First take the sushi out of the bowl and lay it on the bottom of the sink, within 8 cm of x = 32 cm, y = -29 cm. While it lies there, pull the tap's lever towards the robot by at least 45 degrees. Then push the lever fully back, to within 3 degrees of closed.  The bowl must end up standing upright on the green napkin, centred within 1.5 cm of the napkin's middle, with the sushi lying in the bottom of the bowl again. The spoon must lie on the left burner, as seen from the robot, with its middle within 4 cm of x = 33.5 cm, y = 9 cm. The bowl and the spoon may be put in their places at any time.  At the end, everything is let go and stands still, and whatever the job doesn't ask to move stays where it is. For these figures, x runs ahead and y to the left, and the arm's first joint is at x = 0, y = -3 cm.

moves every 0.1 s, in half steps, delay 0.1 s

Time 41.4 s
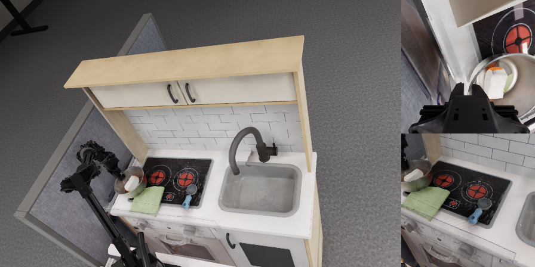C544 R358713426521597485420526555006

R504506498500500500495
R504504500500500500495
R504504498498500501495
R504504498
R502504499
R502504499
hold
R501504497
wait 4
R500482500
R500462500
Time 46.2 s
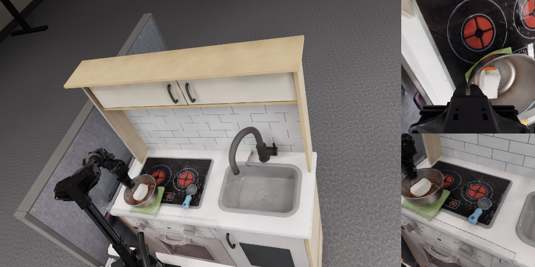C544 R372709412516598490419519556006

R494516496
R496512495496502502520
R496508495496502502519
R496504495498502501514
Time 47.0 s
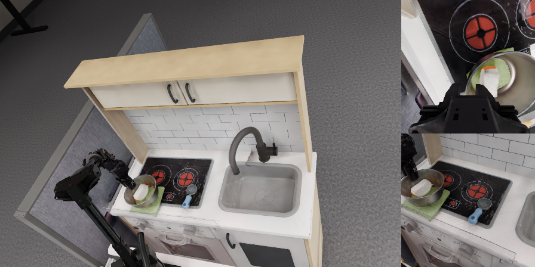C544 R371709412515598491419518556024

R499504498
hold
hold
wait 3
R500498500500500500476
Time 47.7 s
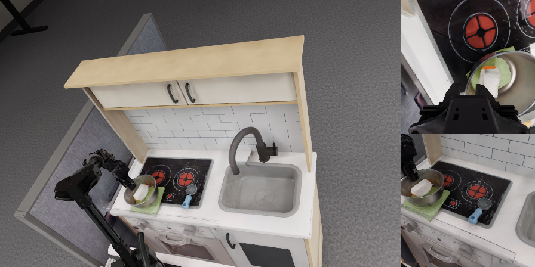C544 R371710412515598490419518556024

R500498500501500502476
R500500500500500500489
R499500498500500500495
R500500500500498500495
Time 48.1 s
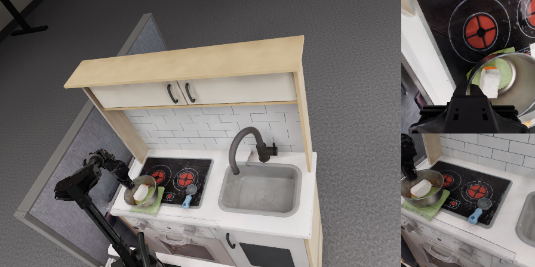C544 R371710412515598490419518556006

R500500500500500500495
R499488498
R499476498
R503484492
R503494488
R504494489
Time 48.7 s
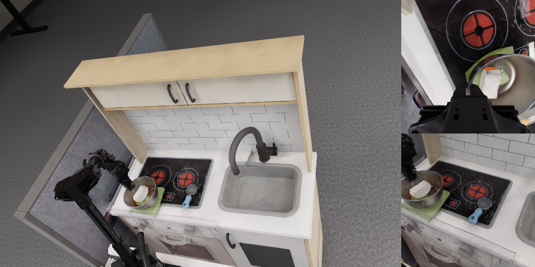C544 R372709410516598488419520556006

R500500496
R499506498
R501510497
R500508500
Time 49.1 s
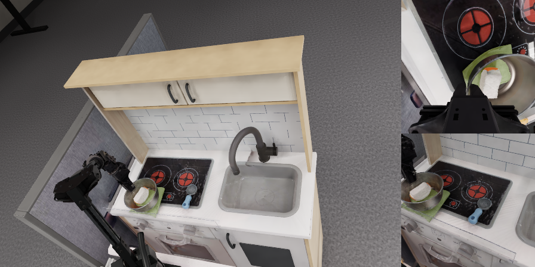C544 R372710410515598489419518556006

R502504499500500500519
R500502500500500500519
R500500500500500500514
hold
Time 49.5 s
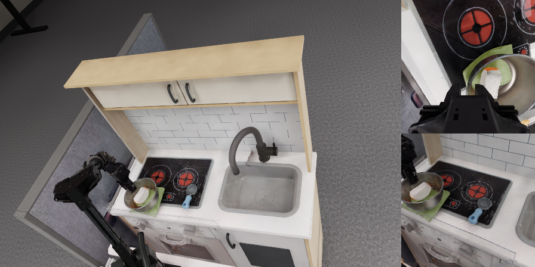C544 R372710410515598490419518556023

hold
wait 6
R495458504
R491416509
R519418502504496503500
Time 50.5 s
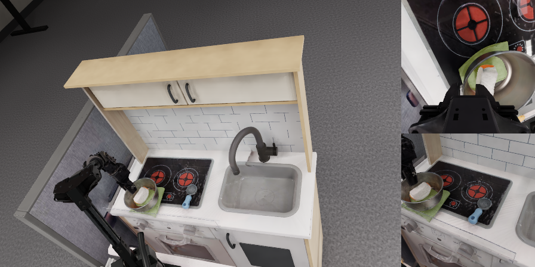C544 R373705408517597485420523556023

R548430495508492507500
R566464485505492506505
R576492482505496506505
R568506479505494506500
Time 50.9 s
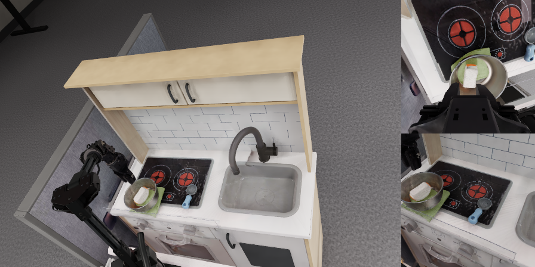C544 R382696407513599491414515549027

R568506479505494506500
R572506480503494507500
R570506480503498505500
R570508480504498505507
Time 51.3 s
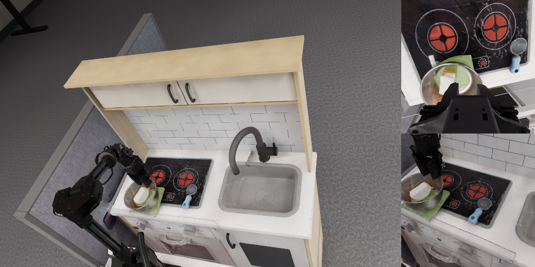C544 R395698403508599494410510543028

R571508478505494506507
R569508479503496507500
R569512479503498507500
R568514479505496506500
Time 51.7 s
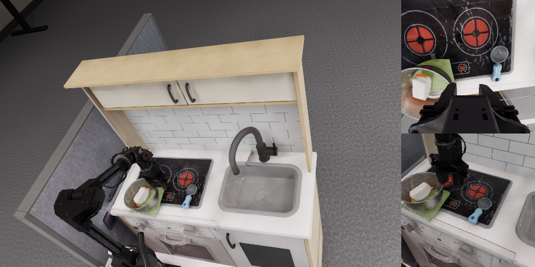C544 R407700400503600497407504536034

R563514479504498505500
R542510487
R525518493
R515528493499500503500
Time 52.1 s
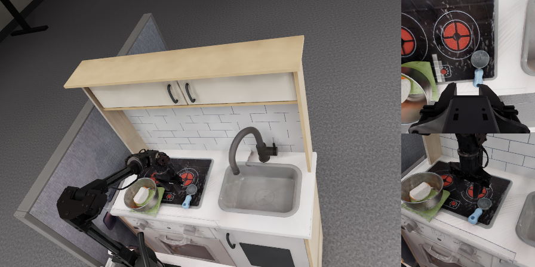C544 R416702398502600501406501535034

R513528494
R512526492
R508522494
R506518495
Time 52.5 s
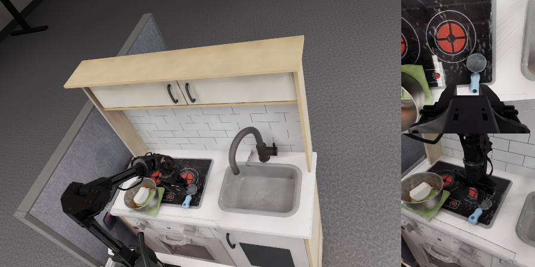C544 R418707397501600501406500534034

R507516497
R506516495
R506516495498498501500
R505514496
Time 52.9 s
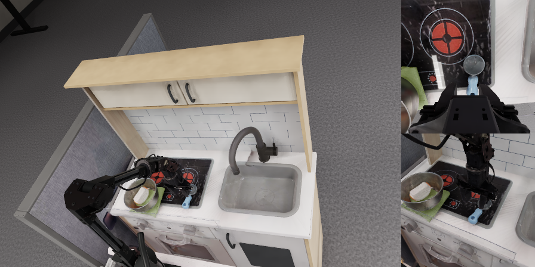C544 R419710397501600501406501534034

R504508498
R502504499
hold
hold
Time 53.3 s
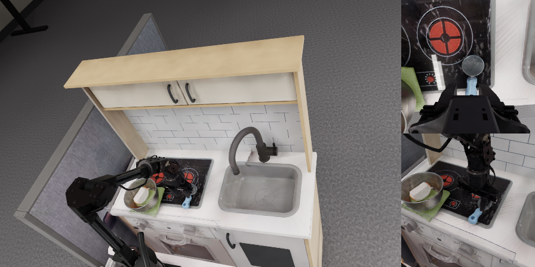C544 R420710397501600500406501534034

R502516499
R501526497
R498526496
R499516498
R499512498
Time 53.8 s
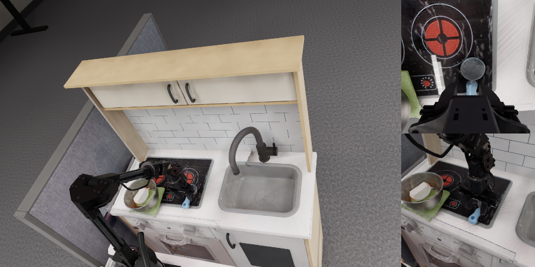C544 R420715397501600500406501534034

R499514498
R497516499
R497516499
R497516499
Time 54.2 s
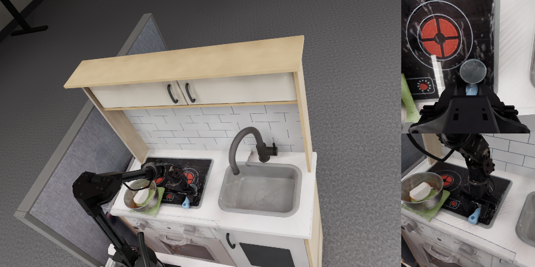C544 R420717397501600500406501534034

R497514499
R496508497500500500466
R497502499500500500466
R498500501500500500481
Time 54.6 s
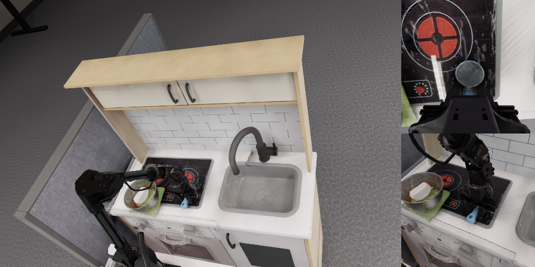C544 R420719397501600501406501534019

R498500501500500500482
R498500501500500500482
R498500501500500500482
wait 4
R490470520500504500490
R479438541501510502490
R474430563502516499490
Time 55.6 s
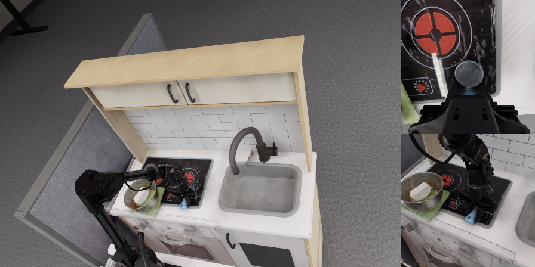C544 R418716397498600495408500539019

R471434584505520497490
R460456574504514498490
R453472564504510498490
R454482548502506499490
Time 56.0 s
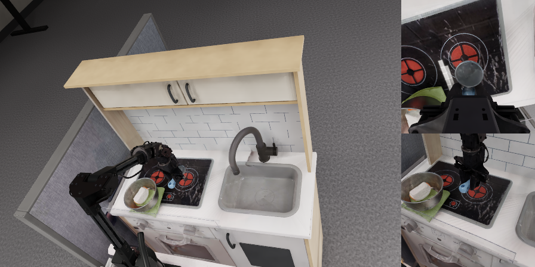C544 R412706411499600499415500553019

R448490544501504497490
R441496543499508498490
R443500538500504500490
R442500536500504500490
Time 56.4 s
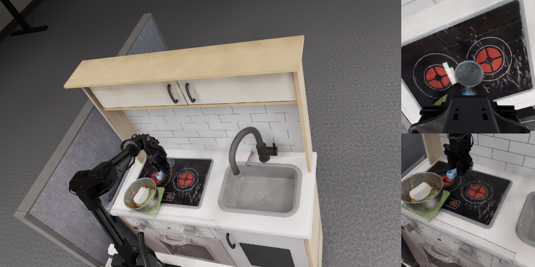C544 R401705419499600500419500558019

R439500539499508498490
R443500538501506497490
R445520530501502497490
R453532522500504500490
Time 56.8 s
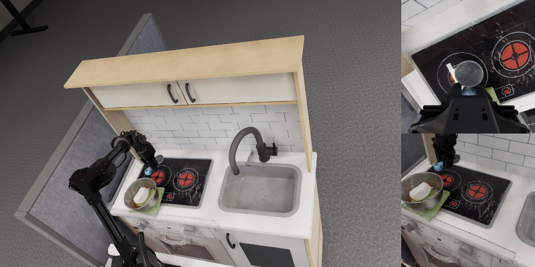C544 R390706426499600499423500564019

R467526515
R484526508
R495528504
R497528499
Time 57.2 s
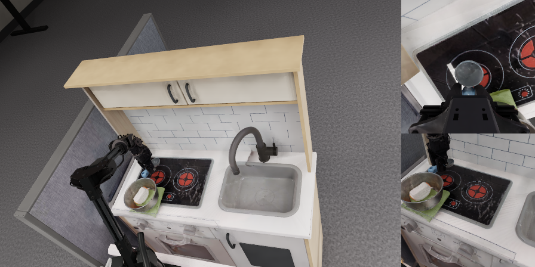C544 R387712428499600500424499564019

R497516499
R499514498
R500518496
R500516496
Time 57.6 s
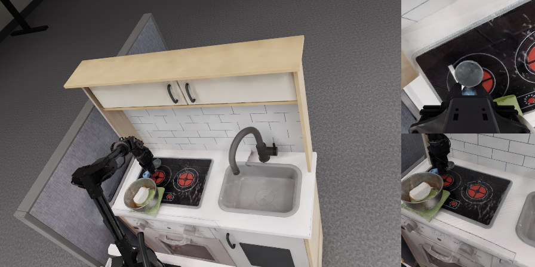C544 R386715428499600501424499564019

R500516496
R501514497
R500516496
R501512497
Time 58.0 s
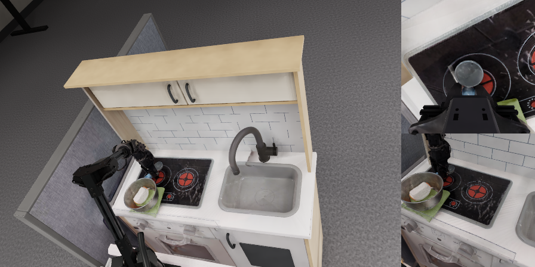C544 R387718427499600501424499564019

R501506497
hold
hold
hold
R499500503502500499516
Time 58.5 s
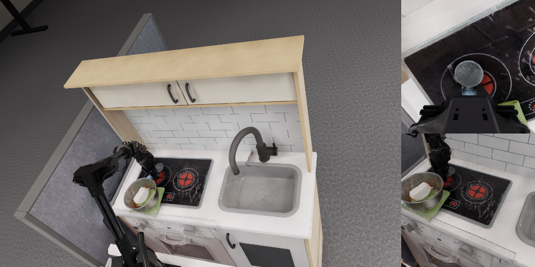C544 R387719427500600500424500565019

R498500501502498499516
R500500500499498498513
hold
hold
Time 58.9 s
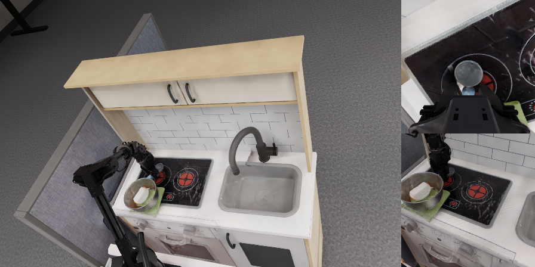C544 R386719427500600501423499564033

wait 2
R500456500
R503414501
R502394504503502501517
R501380511507502501517
